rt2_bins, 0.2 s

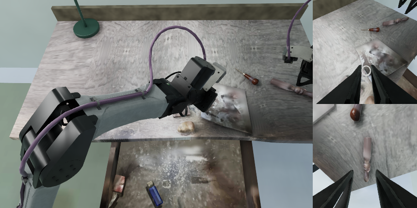R 473 -398 84, 3 8 -100, 90 -44 0, 47. L 403 -86 97, 53 -51 -67, -69 -73 1, 20. Camera 19 29 672, 50 7 -86, 5 -100 -5

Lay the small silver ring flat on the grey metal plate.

0 128 128 128 128 128 128 119 129 106 122 129 128 118 210
